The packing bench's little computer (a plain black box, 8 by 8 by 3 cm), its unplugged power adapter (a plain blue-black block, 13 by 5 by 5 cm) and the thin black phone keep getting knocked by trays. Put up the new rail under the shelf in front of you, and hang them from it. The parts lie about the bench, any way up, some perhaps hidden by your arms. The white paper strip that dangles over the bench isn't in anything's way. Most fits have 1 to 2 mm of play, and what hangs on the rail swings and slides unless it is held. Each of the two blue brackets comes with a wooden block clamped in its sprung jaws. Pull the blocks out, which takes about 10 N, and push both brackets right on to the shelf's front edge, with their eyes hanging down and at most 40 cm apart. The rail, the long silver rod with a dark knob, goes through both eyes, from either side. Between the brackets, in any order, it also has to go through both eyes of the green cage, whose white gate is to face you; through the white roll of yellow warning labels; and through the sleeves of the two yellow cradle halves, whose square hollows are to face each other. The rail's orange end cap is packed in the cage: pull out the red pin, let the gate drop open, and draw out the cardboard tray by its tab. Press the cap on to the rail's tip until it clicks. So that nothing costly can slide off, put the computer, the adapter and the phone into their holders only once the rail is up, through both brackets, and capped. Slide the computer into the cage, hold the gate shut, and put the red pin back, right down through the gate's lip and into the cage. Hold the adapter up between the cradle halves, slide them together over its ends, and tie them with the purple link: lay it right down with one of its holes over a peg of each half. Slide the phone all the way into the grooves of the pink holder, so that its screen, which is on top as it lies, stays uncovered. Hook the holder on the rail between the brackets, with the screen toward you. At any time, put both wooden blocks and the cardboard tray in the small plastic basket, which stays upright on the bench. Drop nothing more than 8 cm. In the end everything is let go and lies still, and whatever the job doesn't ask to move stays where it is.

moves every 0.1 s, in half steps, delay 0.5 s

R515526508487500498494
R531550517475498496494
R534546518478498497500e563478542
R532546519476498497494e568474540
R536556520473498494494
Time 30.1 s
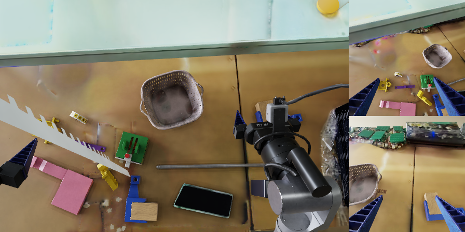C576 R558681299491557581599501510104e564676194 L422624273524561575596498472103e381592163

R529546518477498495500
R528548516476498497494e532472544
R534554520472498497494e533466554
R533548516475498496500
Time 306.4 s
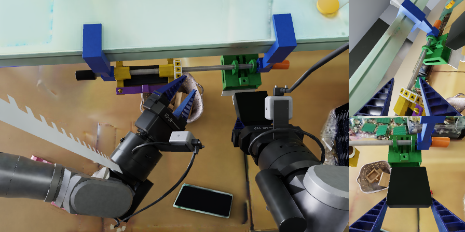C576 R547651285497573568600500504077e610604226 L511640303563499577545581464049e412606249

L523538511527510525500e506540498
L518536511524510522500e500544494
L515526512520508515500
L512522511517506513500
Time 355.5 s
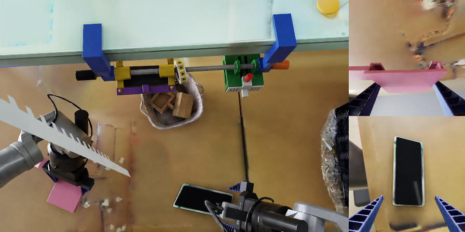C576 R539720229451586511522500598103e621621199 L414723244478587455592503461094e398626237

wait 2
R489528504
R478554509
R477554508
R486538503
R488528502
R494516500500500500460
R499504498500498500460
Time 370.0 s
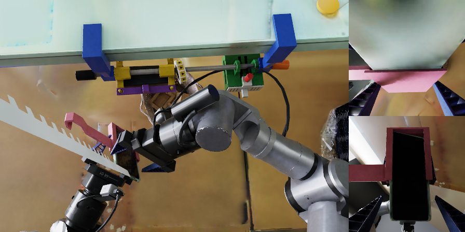C576 R469673262429568483568562461102e574638245 L464689276550502587567563460094e385639210

R508530499 L513490462508514497490
R504516499498502501500 L506496479504508499490
R505512503499504503500 L503498484504506499490
R508514506 L506494481504508499490
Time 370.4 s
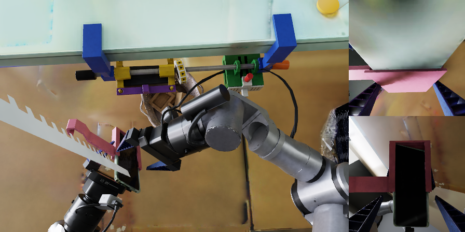C576 R471676263427567485566563458102e578639243 L467686270558494581565563458094e385639209

R510514505 L508494480504508499490e496502487
R508510506498504501500 L506494485504506499490e497502484
R508508504e503514489 L501498489
R505506503 L503498491502504499490
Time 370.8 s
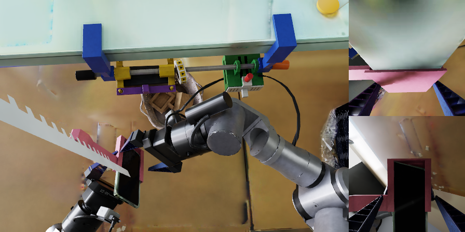C576 R472680263426565487563563456102e579642240 L470684263565490576563564455094e385639208

R503504501 L505496490
R505506503501502502500 L501496491504504499490
R505506503 L503496489
R504504501 L502500493
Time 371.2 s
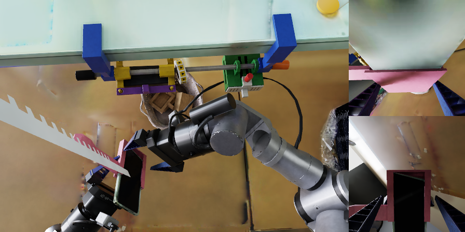C576 R474683264425565488562564454102e581644239 L471683260568487572561564454094e384639206

R503502501 L503498495
L503498497
L501498497
hold
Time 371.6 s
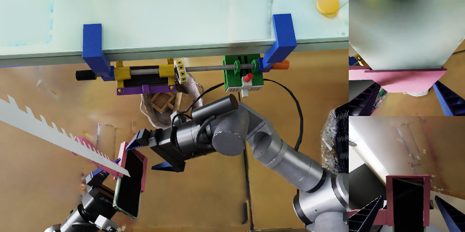C576 R475684264424564489561564454102e581645237 L472683258570485570561565454094e384639206

hold
hold
hold
hold
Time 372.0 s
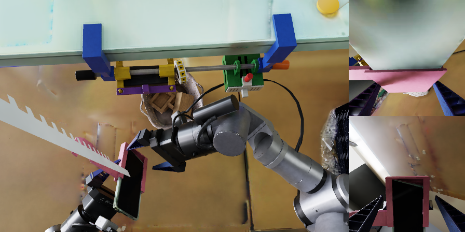C576 R475685264424564489561564454102e581646237 L472683257570485570560565454094e384639206

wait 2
R483512499499500503500
R468526498499498504500
R468530494
R475524494
R486512496500500500460
R495506497499500498460
R500502500499500498460
R500502500500500500460
R500502500500500500460
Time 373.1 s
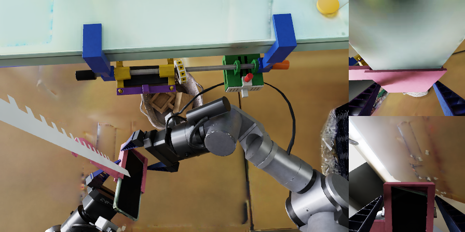C576 R470688264423563489560566454102e577648237 L472682257570485570560565454094e384639206

L502500499500502500514
L502500499500502500510
L500500500500502500508
L498504501
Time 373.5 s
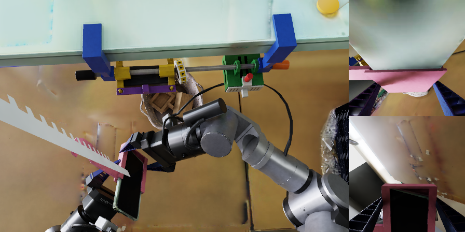C576 R469689264423563489560565454094e576649237 L472682257570485570561565454094e384639206

L498504501
L498506501
L485508486
L473510475
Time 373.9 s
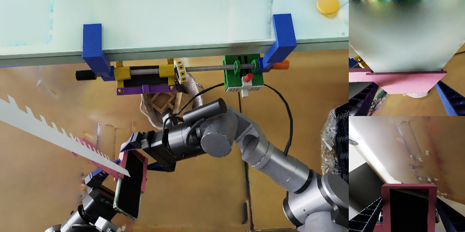C576 R469690264423563489560565454094e576649237 L472682257570484569560565453102e384639206

L471514476
L483512487
L484510489e496500480
L483508487e493498479
L482510491
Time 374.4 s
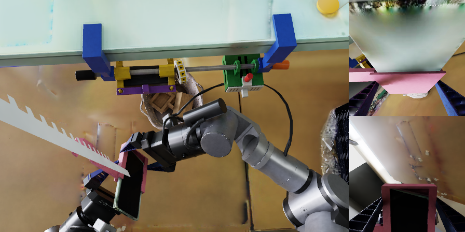C576 R469690264423563489560565454094e576649237 L471682255571483569561564453102e384639206

L485508492
L487508494
L489510493
L489508493
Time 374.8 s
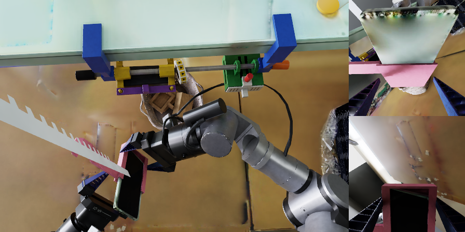C576 R469690264423563489560565454094e576649237 L468683251571484569560564453102e383638203

L489508493
L489508493
L492508496
L496508499
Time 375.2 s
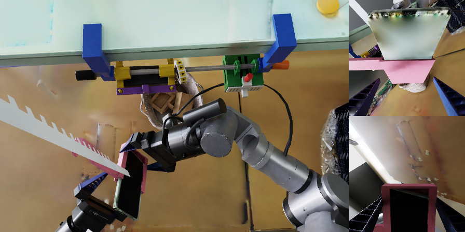C576 R469690264423563489560565454094e576649237 L465683250571484569561564453102e382637201

L496506501
L496506501
L496506501
L496506501
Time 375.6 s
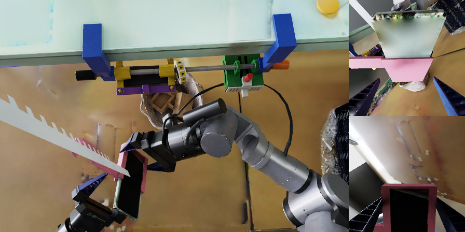C576 R469690264423563489560565454094e576649237 L464683248571484569561564453102e382637200

L498504501
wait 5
R515504512507514496490
R531506523513528489490
R539504523517530488490
R534502520518528490490
R534500520516530492490
R536498520516530492490
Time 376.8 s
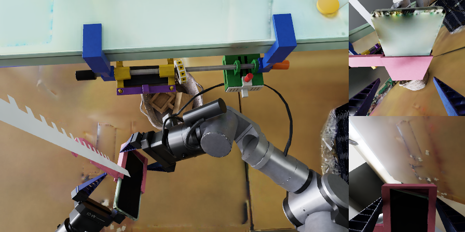C576 R469690265423564491560565453094e577649236 L464684248571484569560565453102e382637200

R538492519519528494490
R540488518520528496490
R542482518521530499490e515536449
R544480517521530499490e509540444
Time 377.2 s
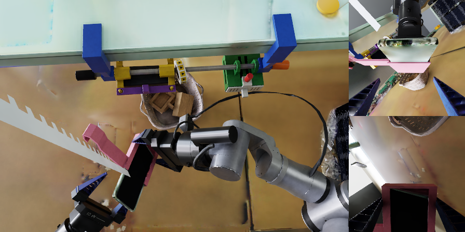C576 R477691271430570516553566446094e586648232 L464684248571485569560564453102e382637200

R541478516522530501490
R542474518522530501490
R542474513522530501490
R545472515522530503490
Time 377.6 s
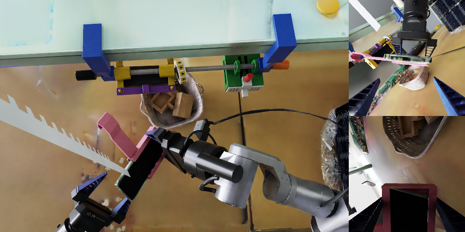C576 R486690277440569541544571445094e591651226 L464684248571485569560565453102e382637200

R544478513520528504490
R545480515522528501490
R547484516522530501490e476536434
R550486517520530504490e473534431
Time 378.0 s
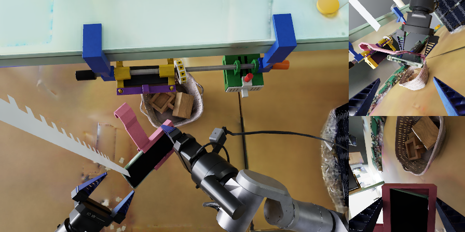C576 R496686281453561564532579448094e592658214 L464684248571485569560565453102e382637200

R553492520520530504490
R559498525520532502490
R561508526519530500490
R562512528519530500490
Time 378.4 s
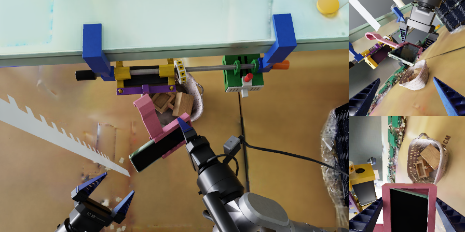C576 R505682285467550580521587455094e590664205 L464684248571485569560565453102e382637200

R539512516511518501490
R535512518509516501490
R546506525513520500490
R547514522512520498490e471510476
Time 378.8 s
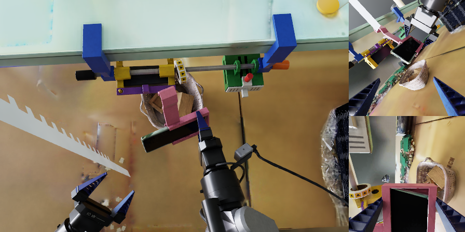C576 R518679291489533594509594468094e584670191 L464684248571485569560565453102e382637200

R527506512508512499490e479508482
R522508509504510499490
R525502513506510500490
R525504511506510500490
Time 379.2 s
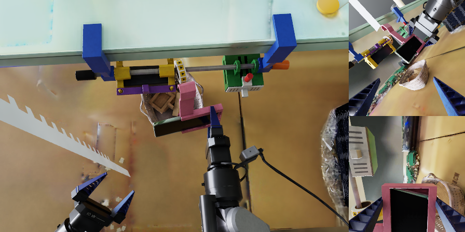C576 R527681296504524597503597476094e580672185 L464684248571485569560565453102e382637200

R520502508506508498490
R515502508506506498490
R515500508506506498490
R513500506504506499490
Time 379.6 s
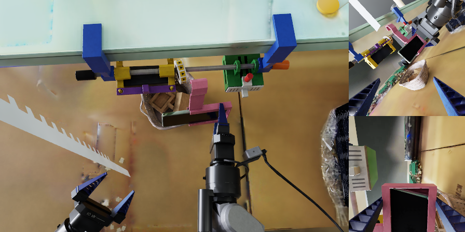C576 R533683298513519597501598481094e575674183 L464684248571485569560565453102e382637200

R513498506504504499490
R513498506504504499490
R510498505504504499490
R505496503e506498511
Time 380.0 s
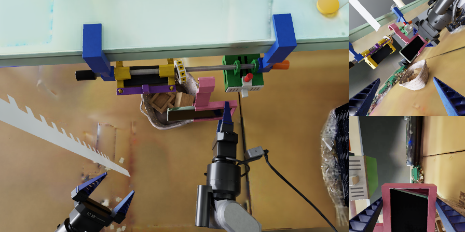C576 R537684300518516597500599484094e574674183 L464684248571485569560565453102e382637200

R505494503e509498509
R501494502
R500496500
R500496500
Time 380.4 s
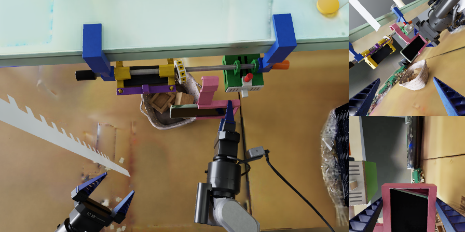C576 R539685301521514597499599486094e573675183 L464684248571485569560565453102e382637200

R500496500
R500494500
R500494500
R500496500
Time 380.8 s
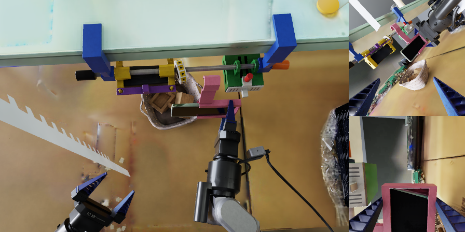C576 R539685302522514597499599486094e574674184 L464684248571485569560565453102e382637200

R500496500
R500496500
R500496500
R500496500
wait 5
R498502520502500499490
R496504537506500500490
R498504545508500499490
R500506544506500498490
R501506542506500498490
R503504539508500499490
R503508535508502499490e498496539
R502510531508502499490e500494538
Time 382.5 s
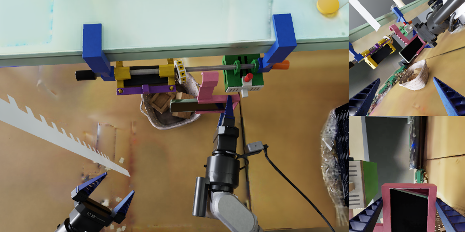C576 R538685306521510597499599490094e572675188 L464684248571485569560565453102e382637200

R500508519
R503514509
R502516506502500499490
R499518504
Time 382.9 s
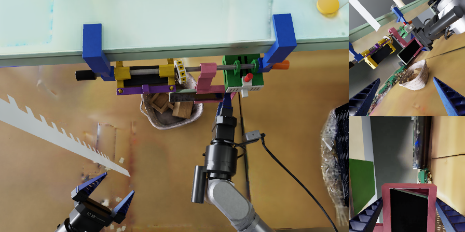C576 R538685314521504598499600496094e571675194 L464684248571485569560565453102e382637200

R501512502
R501508502502502499490
R501510504e504496518
R501516504e506494519
